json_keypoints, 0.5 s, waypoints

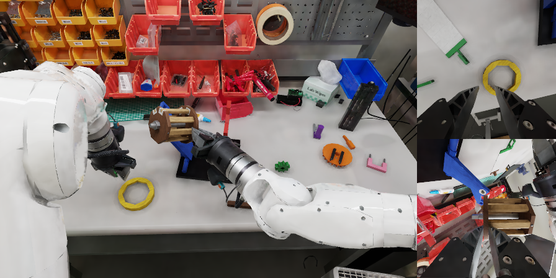R 534 115 210, 72 69 -9, -58 67 47, 9. L 444 333 77, 1 -3 -100, -16 -99 3, 29. Camera 85 38 672, 67 7 -74, 10 -99 0
{"right": {"points": [447.7, 32.1, 220.4, 542.6, 105.0, 203.4, 526.0, 124.1, 217.0]}, "left": {"points": [443.3, 336.3, 196.7, 440.1, 308.7, 77.4, 448.1, 357.3, 76.1]}}

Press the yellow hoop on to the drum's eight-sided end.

{"right": {"points": [447.7, 32.0, 220.4, 540.0, 108.0, 205.5, 528.4, 121.2, 215.0]}, "left": {"points": [445.2, 335.7, 192.6, 440.6, 311.0, 72.6, 449.0, 360.2, 72.6]}}
